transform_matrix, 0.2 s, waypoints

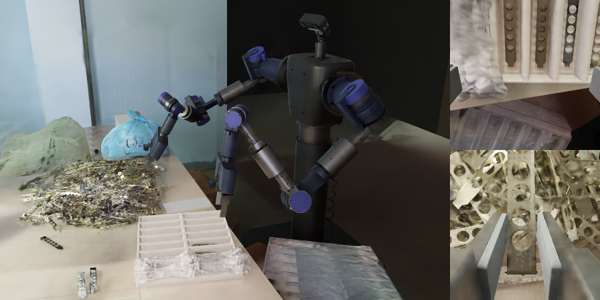R 654 -262 101, 43 -23 -87, -21 -97 16, 19. L 525 383 175, 14 -3 -99, -18 -98 0, 85. Camera 979 1676 879, -32 -88 -34, -94 34 0
right matrix: 0.880 -0.207 0.428 0.654 -0.114 -0.966 -0.234 -0.262 0.462 0.157 -0.873 0.101; gripper: 0.019
left matrix: 0.975 -0.177 0.136 0.525 -0.175 -0.984 -0.025 0.383 0.138 0.001 -0.990 0.175; gripper: 0.085

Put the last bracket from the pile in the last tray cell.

right matrix: 0.909 -0.174 0.380 0.635 -0.135 -0.983 -0.128 -0.160 0.395 0.065 -0.916 0.088; gripper: 0.015
left matrix: 0.974 -0.182 0.134 0.524 -0.180 -0.983 -0.025 0.380 0.136 0.001 -0.991 0.172
